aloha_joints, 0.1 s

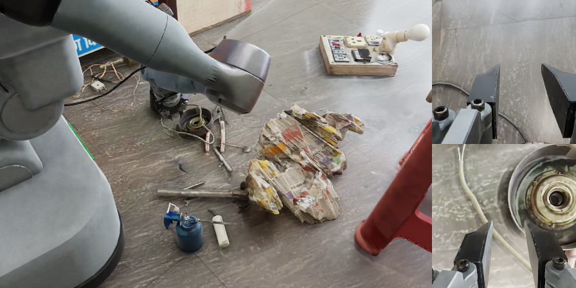R joints -11 64 -79 94 61 -39 23, 342 48 90, 26 31 -92, 93 -33 15, 25. L joints 77 -67 -17 -109 -31 37 -20, 479 216 212, 77 -4 -64, -5 -100 0, 31. Camera -138 -844 1008, 40 57 -72, 81 -58 -1
[1.347, -1.164, -0.298, -1.906, -0.533, 0.638, -0.346, 0.30, -0.190, 1.122, -1.371, 1.647, 1.071, -0.675, 0.397, 0.25]

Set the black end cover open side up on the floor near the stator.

[1.347, -1.164, -0.298, -1.906, -0.533, 0.638, -0.346, 0.30, -0.212, 1.180, -1.386, 1.541, 1.046, -0.631, 0.362, 0.24]
